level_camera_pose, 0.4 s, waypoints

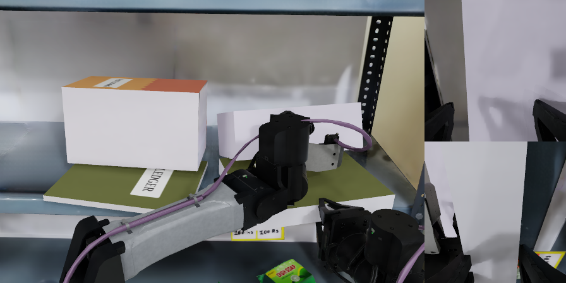R 197 410 604, -23 1 97, 0 100 -1, 34. L 144 313 731, 13 -5 99, -1 100 6, 63. Camera 802, 1 42 91, 100 -1 0
R549602401477501597500600499034 L536578433513495599499600506063

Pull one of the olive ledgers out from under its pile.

R550603398477501597501600499000 L534580434513496599498600505064
